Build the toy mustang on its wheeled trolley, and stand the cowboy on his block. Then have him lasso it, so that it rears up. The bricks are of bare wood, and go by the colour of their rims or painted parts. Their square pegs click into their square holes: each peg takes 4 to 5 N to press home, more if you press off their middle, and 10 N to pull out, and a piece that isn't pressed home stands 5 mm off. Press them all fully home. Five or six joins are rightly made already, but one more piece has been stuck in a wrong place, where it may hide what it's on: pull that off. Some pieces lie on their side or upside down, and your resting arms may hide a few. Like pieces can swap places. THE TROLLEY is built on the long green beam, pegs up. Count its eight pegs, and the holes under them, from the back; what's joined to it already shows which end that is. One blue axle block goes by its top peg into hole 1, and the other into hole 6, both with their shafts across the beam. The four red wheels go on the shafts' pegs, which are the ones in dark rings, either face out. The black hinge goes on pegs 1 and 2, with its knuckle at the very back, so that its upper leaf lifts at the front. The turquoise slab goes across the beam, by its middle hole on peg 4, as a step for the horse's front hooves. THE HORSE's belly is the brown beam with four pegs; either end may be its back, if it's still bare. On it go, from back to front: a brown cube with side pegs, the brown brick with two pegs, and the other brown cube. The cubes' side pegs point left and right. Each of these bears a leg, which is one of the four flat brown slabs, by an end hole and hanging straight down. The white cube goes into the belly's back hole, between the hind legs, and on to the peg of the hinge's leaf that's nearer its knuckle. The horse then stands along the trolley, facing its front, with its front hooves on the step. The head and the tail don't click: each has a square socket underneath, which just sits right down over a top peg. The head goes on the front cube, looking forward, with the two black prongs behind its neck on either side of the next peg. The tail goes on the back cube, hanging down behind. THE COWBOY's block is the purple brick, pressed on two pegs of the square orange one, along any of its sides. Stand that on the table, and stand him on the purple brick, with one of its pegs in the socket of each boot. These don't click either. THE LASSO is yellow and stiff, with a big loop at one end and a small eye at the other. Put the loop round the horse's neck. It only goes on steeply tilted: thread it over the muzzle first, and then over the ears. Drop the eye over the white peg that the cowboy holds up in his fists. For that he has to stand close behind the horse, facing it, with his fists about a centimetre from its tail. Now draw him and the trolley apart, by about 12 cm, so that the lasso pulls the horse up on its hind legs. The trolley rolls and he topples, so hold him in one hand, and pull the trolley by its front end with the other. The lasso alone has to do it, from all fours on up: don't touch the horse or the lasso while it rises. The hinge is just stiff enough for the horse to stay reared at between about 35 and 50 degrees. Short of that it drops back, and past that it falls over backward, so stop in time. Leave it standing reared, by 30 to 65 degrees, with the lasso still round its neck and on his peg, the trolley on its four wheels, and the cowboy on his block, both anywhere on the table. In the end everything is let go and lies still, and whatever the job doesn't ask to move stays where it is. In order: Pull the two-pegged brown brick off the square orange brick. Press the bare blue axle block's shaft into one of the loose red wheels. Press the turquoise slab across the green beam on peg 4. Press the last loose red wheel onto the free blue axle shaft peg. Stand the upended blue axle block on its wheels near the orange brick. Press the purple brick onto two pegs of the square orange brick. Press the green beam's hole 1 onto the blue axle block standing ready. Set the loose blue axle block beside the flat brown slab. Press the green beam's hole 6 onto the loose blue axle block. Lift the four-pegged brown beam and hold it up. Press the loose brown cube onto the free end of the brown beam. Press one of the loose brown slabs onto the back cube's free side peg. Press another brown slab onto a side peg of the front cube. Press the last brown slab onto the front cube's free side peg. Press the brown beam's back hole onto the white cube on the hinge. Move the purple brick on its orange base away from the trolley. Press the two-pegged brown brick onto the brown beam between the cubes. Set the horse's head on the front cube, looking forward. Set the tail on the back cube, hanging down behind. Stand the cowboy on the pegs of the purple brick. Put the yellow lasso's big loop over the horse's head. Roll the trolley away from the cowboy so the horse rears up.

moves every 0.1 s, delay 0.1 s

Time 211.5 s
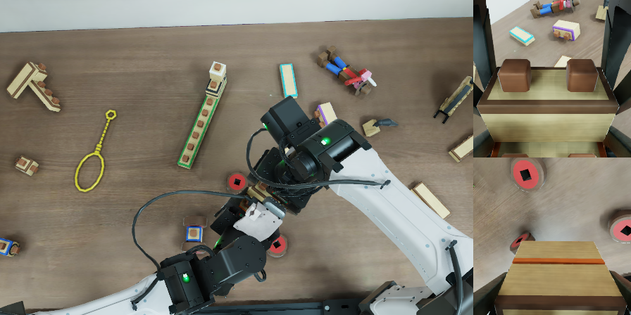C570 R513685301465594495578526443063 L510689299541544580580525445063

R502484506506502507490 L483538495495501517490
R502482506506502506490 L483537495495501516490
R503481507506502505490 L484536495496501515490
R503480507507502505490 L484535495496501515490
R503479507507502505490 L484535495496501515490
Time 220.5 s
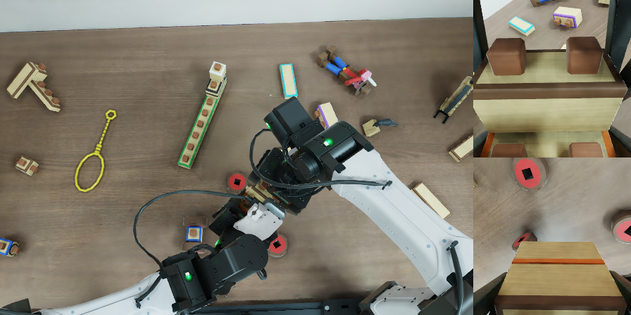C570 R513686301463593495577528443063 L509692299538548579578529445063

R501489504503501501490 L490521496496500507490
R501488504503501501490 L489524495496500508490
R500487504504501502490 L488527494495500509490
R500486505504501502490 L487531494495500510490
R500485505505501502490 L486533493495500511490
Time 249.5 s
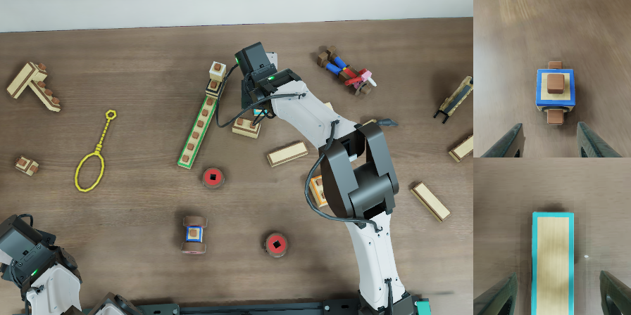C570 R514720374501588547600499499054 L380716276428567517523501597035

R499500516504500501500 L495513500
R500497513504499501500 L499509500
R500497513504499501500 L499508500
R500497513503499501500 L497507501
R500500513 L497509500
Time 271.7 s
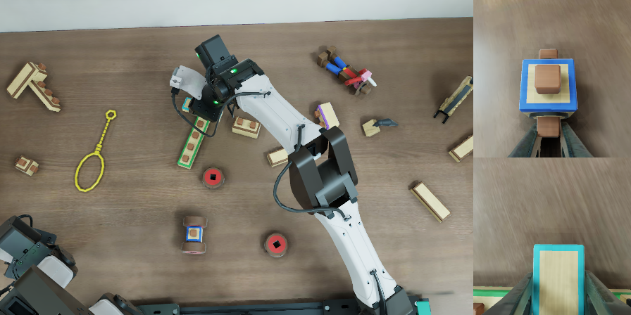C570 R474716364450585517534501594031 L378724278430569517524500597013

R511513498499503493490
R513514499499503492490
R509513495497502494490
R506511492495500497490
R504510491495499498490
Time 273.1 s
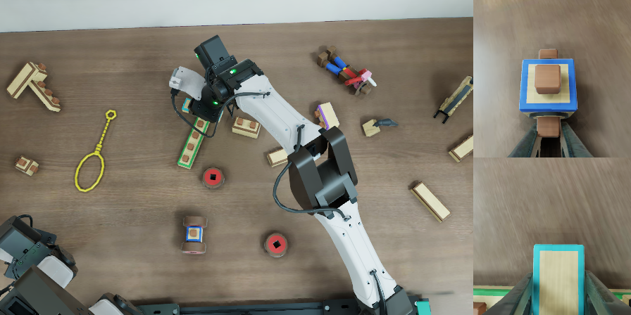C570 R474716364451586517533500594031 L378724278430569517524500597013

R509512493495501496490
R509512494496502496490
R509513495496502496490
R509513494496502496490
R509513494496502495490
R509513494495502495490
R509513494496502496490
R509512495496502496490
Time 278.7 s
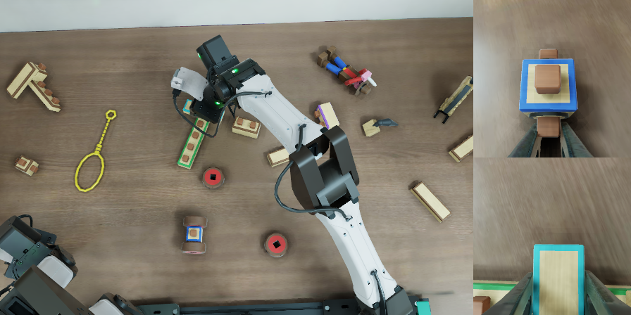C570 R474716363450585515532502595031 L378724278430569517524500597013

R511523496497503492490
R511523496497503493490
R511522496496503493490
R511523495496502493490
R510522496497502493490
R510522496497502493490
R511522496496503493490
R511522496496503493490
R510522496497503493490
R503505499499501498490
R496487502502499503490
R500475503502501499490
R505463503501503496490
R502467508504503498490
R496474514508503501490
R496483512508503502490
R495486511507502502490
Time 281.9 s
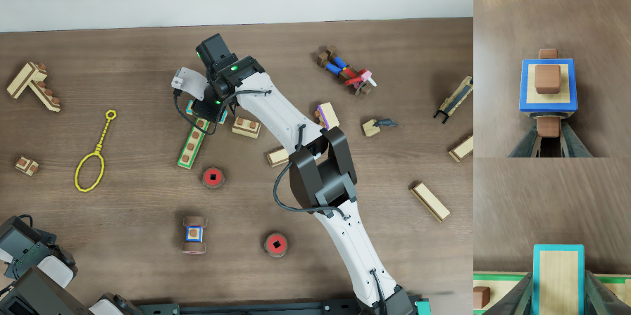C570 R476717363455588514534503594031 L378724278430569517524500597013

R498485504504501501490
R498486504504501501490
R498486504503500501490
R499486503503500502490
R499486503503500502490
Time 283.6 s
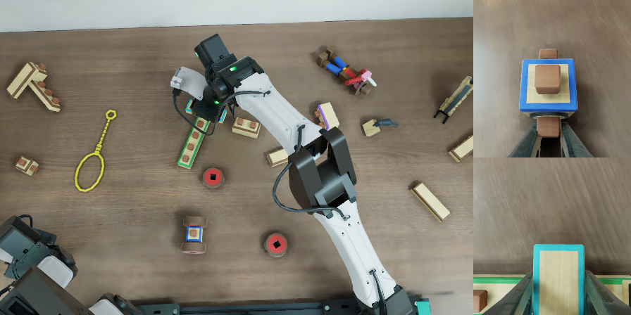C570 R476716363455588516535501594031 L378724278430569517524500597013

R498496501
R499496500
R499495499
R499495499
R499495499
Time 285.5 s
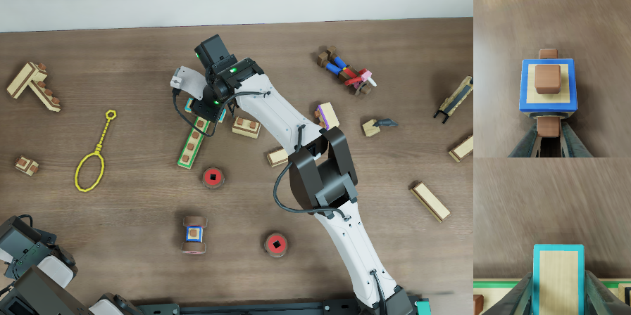C570 R475716364454587518535500594031 L378724278430569517524500597013

R499496500
R499497500
R499497500
R499497500
R499497500
R499497500
R499497500
R499497500
R499497500
R499498500
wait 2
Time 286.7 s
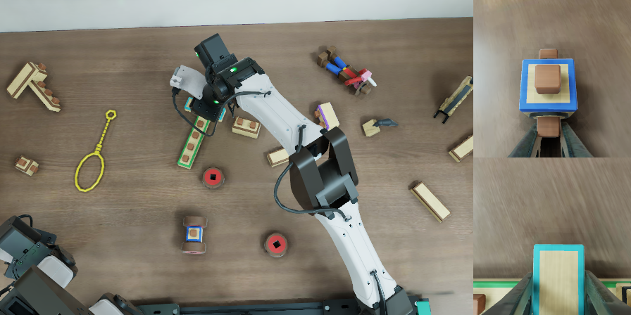C570 R475715364454587518535499594031 L378724278430569517524500597013

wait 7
R499500500
hold
hold
hold
hold
hold
R500503500
R500506499499499500490
R501508498
R501511497
R501514497497499499490
R502516496496499498490
R502515496497499498490
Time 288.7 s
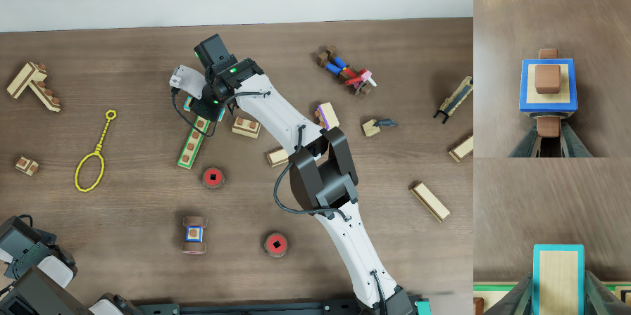C570 R475716364454587519535499594031 L378724278430569517524500597013

R501514497497499499490
R501514498
R501514498
R501514498
R501514498
R501514498
R501514498
R501513498
R501513498
R501513498
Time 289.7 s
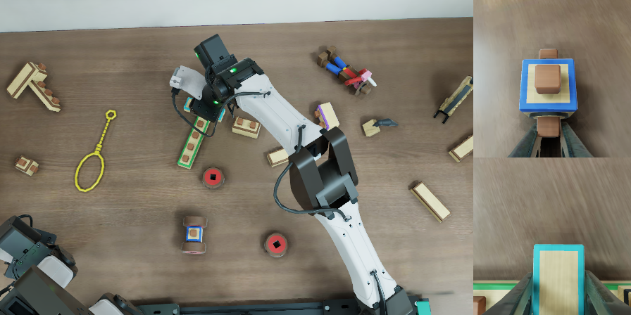C570 R475716364454587518535499594031 L378724278430569517524500597013

R501513498
R502513498
R502513499
R502513499
R502513498
R501513498
R502513499
R502513499
R502513499
R502513499
R502513499
R501512499
R501509499
R502509499
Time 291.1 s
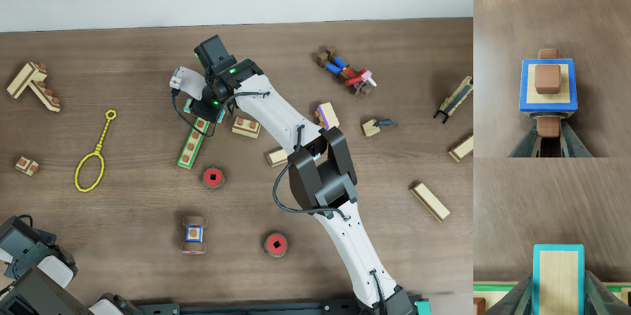C570 R475717364453587517535500594031 L378724278430569517524500597013

R502509499
R503510499499500498490
R505510500499501497490
R507511502500502496490
R508511504501502495490
R505510501500501497490
R500507497498499500490
R497503496498498502490
R495501495497498503490
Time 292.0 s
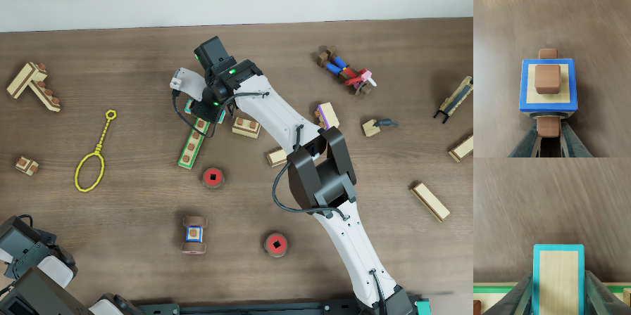C570 R475718364454587517535500594031 L378724278430569517524500597013

R499503499499499501490
R504504504502501498490
R506504507503502496490
R508505508504503495490
R504503506503502498490
R500502503501500500490
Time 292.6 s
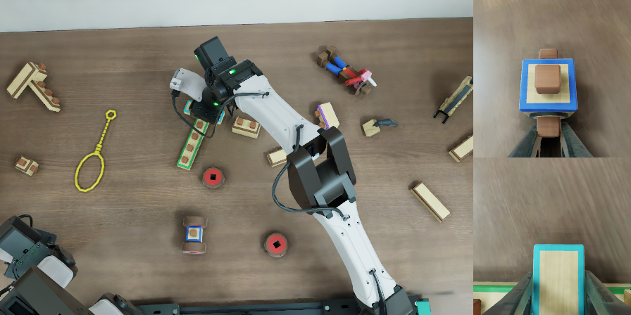C570 R475718363453587516535501594031 L378724278430569517524500597013

R499502501
R497501500500499502490
R495500498499498503490
R498501500500499501490
R501502503501500499490
R502503505502501498490
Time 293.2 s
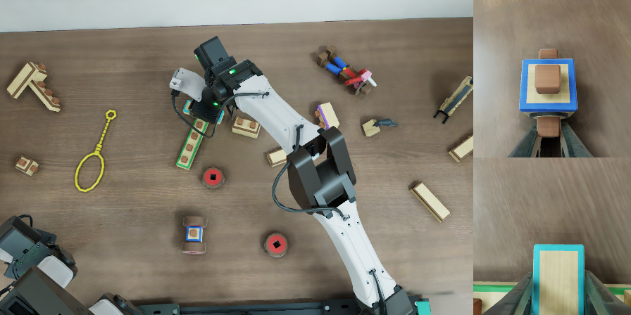C570 R474718363453587516534502594031 L378724278430569517524500597013

R502502505
R502502504
R502502504
R502502504
R502502504
R502502504
R502502504
R502502504
R502502504
R502502504
R502502504
R502502504
R502502504
R502502503
R502502502
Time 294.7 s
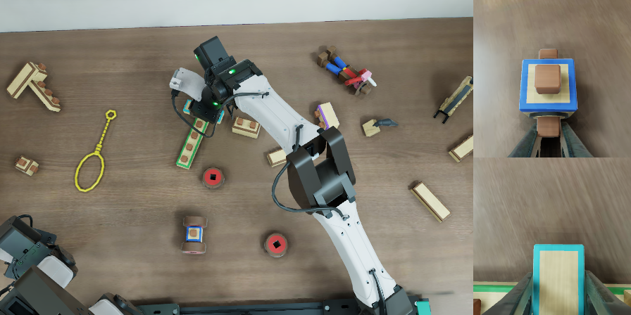C570 R474718364453587516535501594031 L378724278430569517524500597013

R501502501
R501502501
R501502501
R501502502
R501502501
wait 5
R504513497498500498490
R507522495497501496490
R509526493496501495490
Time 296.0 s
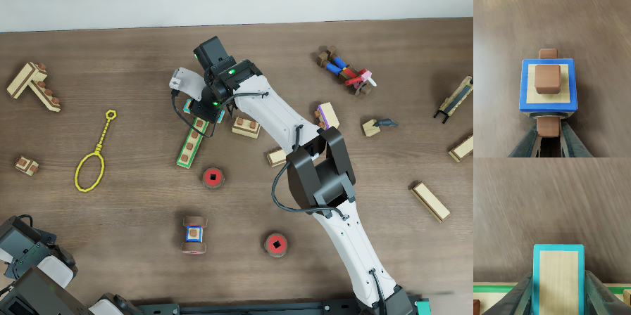C570 R474718365454587518535499594031 L378724278430569517524500597013

R511532490494501494490
R512536488493501493490
R513539487492501493490
R514539487492501492490
R515542486492501492490
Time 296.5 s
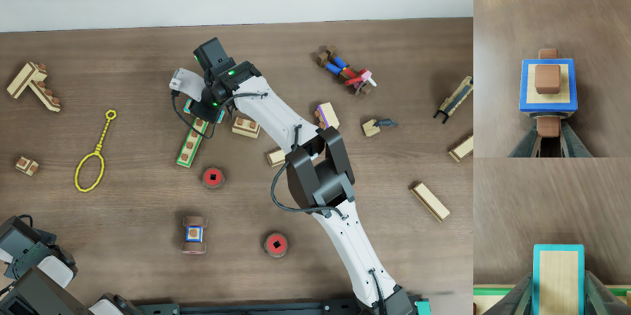C570 R474719365454587518535499594031 L378724278430569517524500597013

R516544485491501491490
R516546484491502491490
R517548484491502491490
R518551483490502490490
R518551483490502490490
R518551483490502490490
R518551483490502490490
R518551483490502490490
R518551483490502490490
R518551483490502490490
R518551483490502490490
R518551483490502490490
R513537488493501493490
R508523492495501495490
R508522492496501496490
R503508497498500498490
R499495500501500501490
R498493501
R500498500500500500514
R501502498499500500512
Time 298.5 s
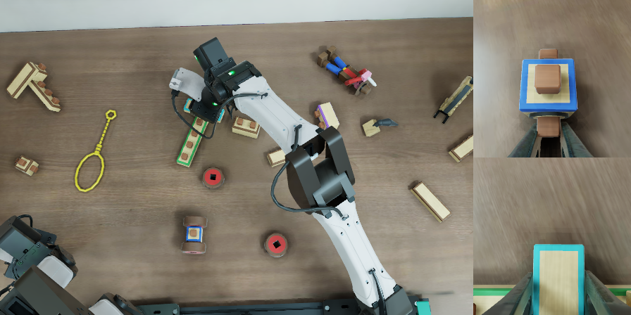C570 R474719365454587519535498594031 L378724278430569517524500597013

R501502498499500500510
R500501496
R503487495499499501500
R507472495500499502500
R507470495
R508456493501500503500
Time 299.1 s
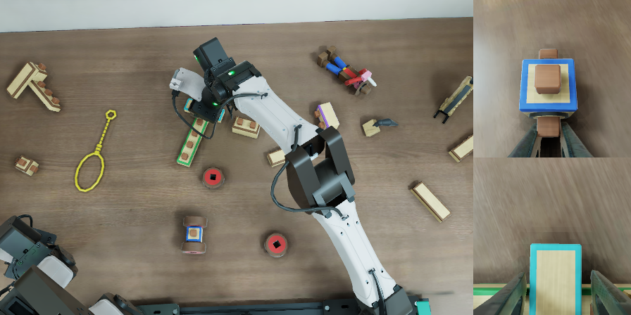C570 R475719366455587520535496594042 L378724278430569517524500597013

R511442494503500504500
R510442495503500505500
R513436495504504505500
R517438492502509504500
R515449491501508503500
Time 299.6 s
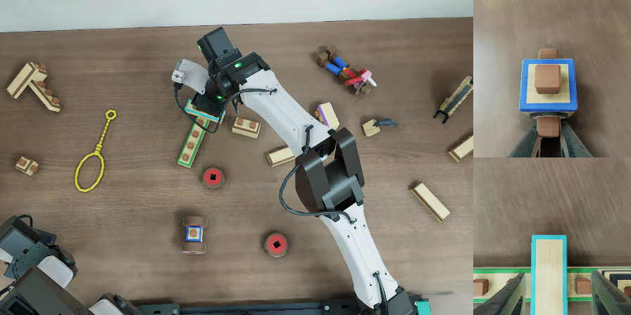C570 R478708365455587522536494593042 L378724278430569517524500597013

R517462492501515504540
R522477492500521504540
R526486491499526504522
R528486492499528504500
R528484492500529504500
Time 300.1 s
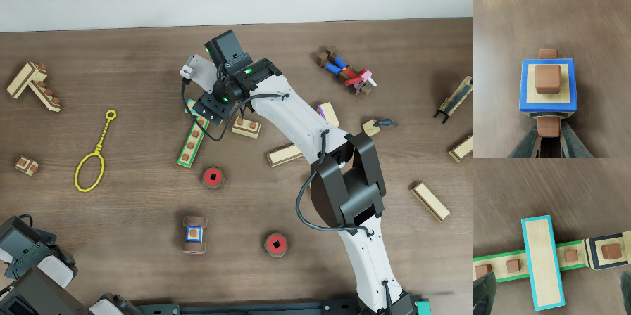C570 R485705363462586534556492583085 L378724278430569517524500597013

R527484492501530504500
R527484492502530503500
R528486492502530503500
R526484492503530504500
R524481492504530505500
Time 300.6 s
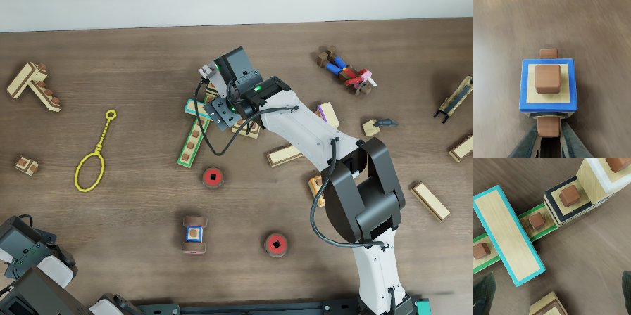C570 R495707363476586546579490561085 L378724278430569517524500597013

R524478493505530505500
R524477493505530505500
R524478493506530505500
R524479493506530505500
R525479493507530505500
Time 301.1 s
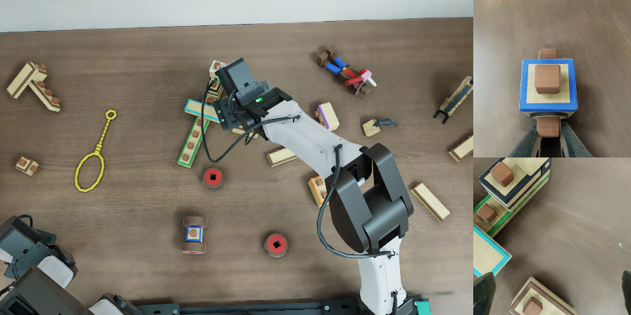C570 R503707362494584554594487530085 L378724278430569517524500597013

R526479493507530505500
R527479491507530504500
R527480490507530504500
R526480491507530505500
R526480492508530505500
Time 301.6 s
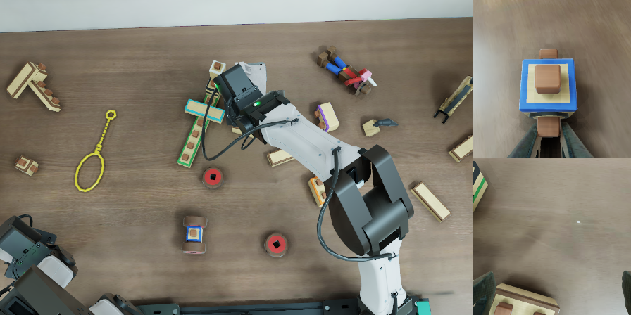C570 R512707360514581557599486496085 L378724278430569517524500597013

R523480494509529505500
R519479496509526505500
R514479499509522505500
R508482501508516505500
R507486500507513504500
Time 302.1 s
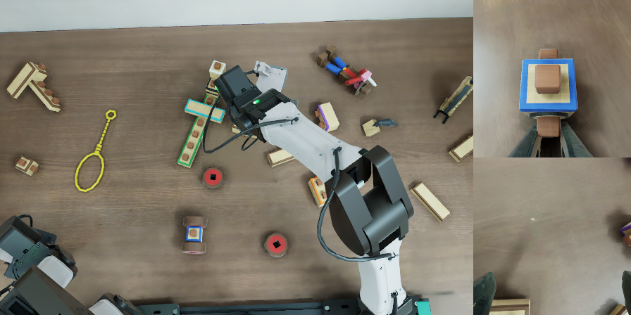C570 R520705358530578555593488467085 L378724278430569517524500597013

R509490498505513503500
R510492497504514502500
R510492499504514502500
R509492499505513503500
R507492500504510503500
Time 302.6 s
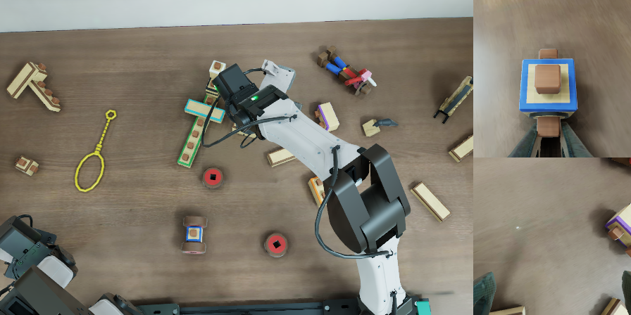C570 R523704358537576553588489454085 L378724278430569517524500597013

R505492500504507502500
R503492500503504502500
R503493499502503501500
R502493499502503501500
R502493499502503501500
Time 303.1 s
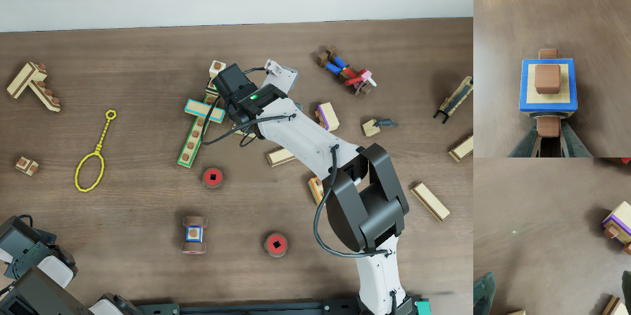C570 R524703358539576553586491450085 L378724278430569517524500597013

R503493500502503501500
R503493500502503501500
R503493499502503501500
R502493499502503501500
R503493499502503501500
R503493499501502501500
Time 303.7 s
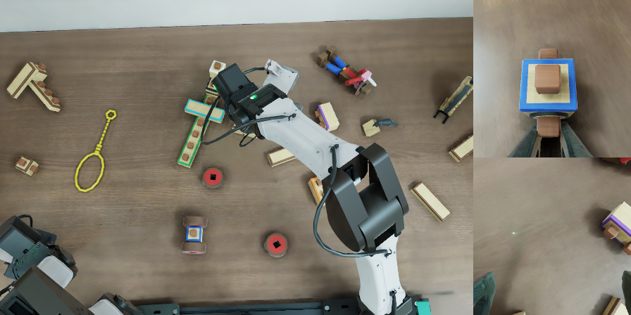C570 R524703358539575553586491449085 L378724278430569517524500597013

R503493499
R502493499
R502493499
R502493499
R502493499
R502494499
R502493499
R502493499
R501493499
R501493499
R502494499
R502494499
R502494498
R509494498502510501500
R517495496503518502500
R518494498506522502500 L499485502
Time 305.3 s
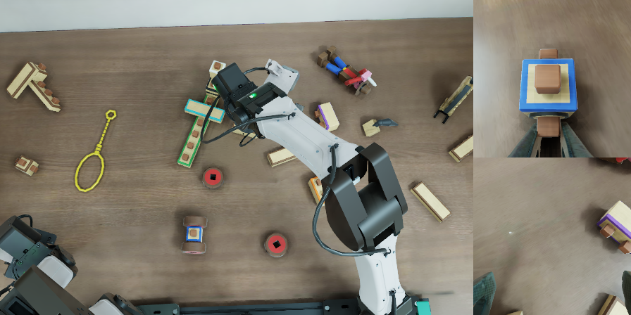C570 R525703357542576550584489447085 L378724278430569517524500597013

R518493499508522503500 L497470504501500502490
R518491501508522503500 L493456508504500505490
R515491501507517503500 L488459511506500507490
R517491501508520503500 L499461509503501503490
R521492498508523502500 L512464504499502498490
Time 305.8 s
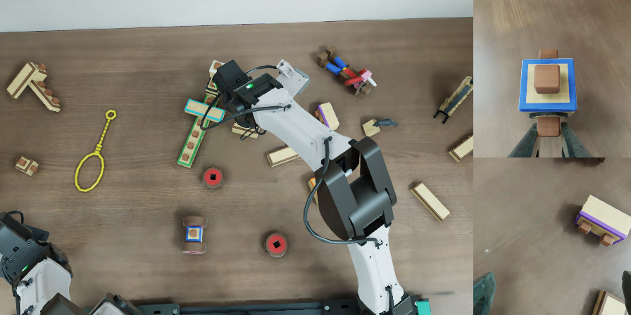C570 R529703357551574543571491430085 L379714278430569517524500597013

R524493499509527502500 L519459505498503498490
R525493499510529502500 L519454508499503499490
R517493501509522503500 L510466507
R516496501510521503500 L511468505500500500490
R517499499509522502500 L519468502497501497490
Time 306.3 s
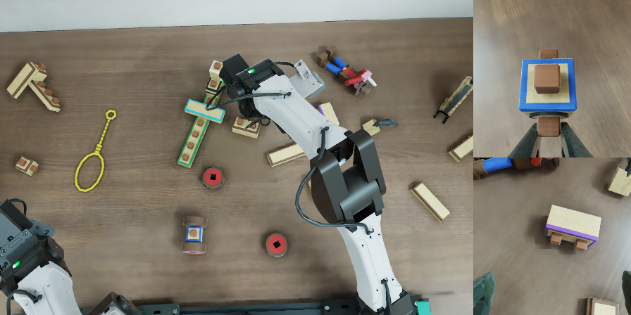C570 R537703356562573529547495412085 L389703278438577516530505595013

R516499498507520501500 L515470504
R519512501507515501500 L513468506501500500490
R521521504507510502500 L518473503498500497490
R526529502504508500500 L522472503497501496490
R524520496499506498500 L511476505
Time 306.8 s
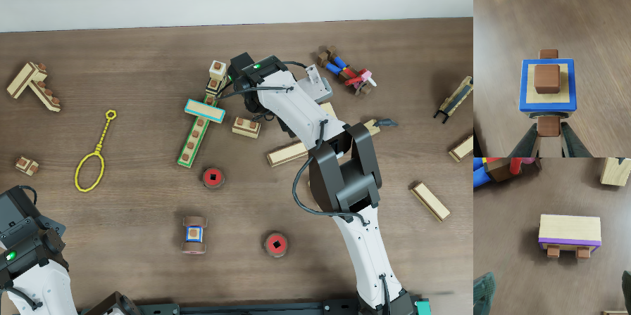C570 R542710358565572524533502406085 L399696277446583512535509593013

R524499486499504498500 L510484505500499500490
R525483477 L513490502498500498490
R528469471 L517492503497501497490
R528451475504501501500 L517492504498500497490
R528446477506501502500 L518494504497500497490
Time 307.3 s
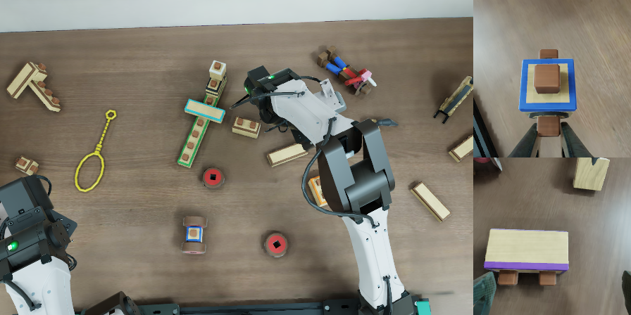C570 R551713351568571518529496405085 L407692278452587510539511591013

R529452475504500501500 L517494503497500497490
R530459472 L525494504496501495490
R530462471 L533494504495502493490
R530461471 L539494506495502491490
R522469479 L527495506498500493490
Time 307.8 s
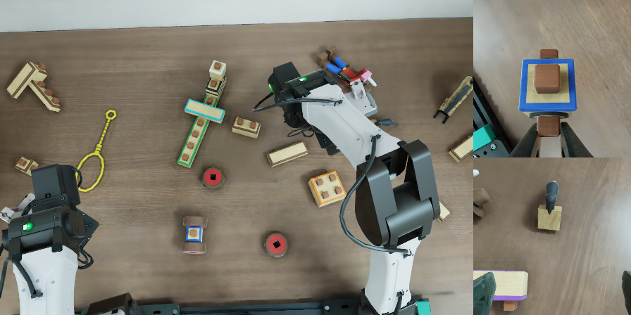C570 R561699343566572519529499404085 L419692277461592503547517587013

R522469478 L529497507498499492490
R524470473 L535497505496501491490
R529466469 L544498505494502488490
R523470476 L532498505497500491490
R523471475 L533498504497499490490
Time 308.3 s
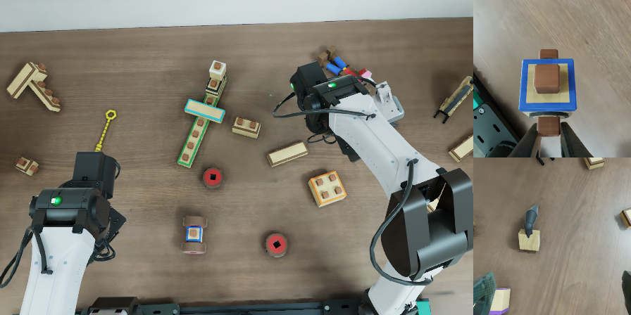C570 R569689336566572521529502404085 L432691279471596498554519582013

R525473470 L538498502494501489490
R529469466 L546498503492503487490
R522473473 L535499503495501490490
R521474472 L536499502494500490490
R524476469 L540498500493501489490
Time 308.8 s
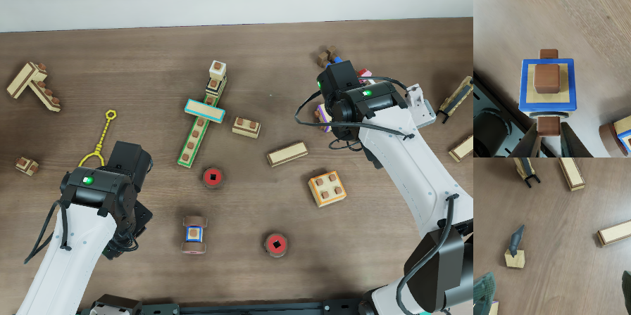C570 R576680329566572522529503404085 L446692280482598491560518578013

R528472464 L548498501491503487490
R521477472 L536498500493501490490
R512487480 L537498499492501489490
R506497485 L541497499491502489490
R505499486 L548498499490504487490
